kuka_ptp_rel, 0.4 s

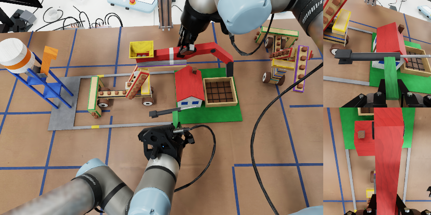R joints 101 -69 70 -94 -76 99, 613 -52 310, -1 27 -96, -100 -2 1, 24. L joints -132 -101 -133 14 111 -42, 405 -33 200, 77 -20 -60, 2 -94 34, 18. Camera 192 -19 828, 41 5 -91, 0 -100 -5

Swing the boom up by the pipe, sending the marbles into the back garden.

R: PTP_REL {A1 -0.29, A2 -0.16, A3 0.47, A4 -0.24, A5 0.01, A6 -0.30}
R: GRIP(0.1)
L: GRIP(0.0)
